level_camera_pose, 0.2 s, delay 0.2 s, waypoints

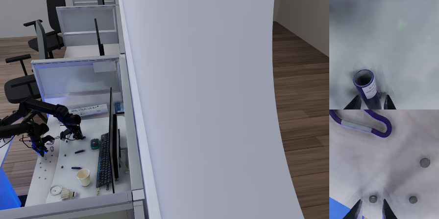R -800 1289 1219, -1 100 -2, 80 0 -59, 21. L -555 1234 1330, 34 93 13, -33 -1 94, 24. Camera 1305, 0 60 80, 100 0 0
R300822555499600498580500441021 L361809582534593513467499594024

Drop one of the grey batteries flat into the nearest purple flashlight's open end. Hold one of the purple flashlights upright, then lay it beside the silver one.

R300824555499600498580500440021 L362809582535593513467499594024
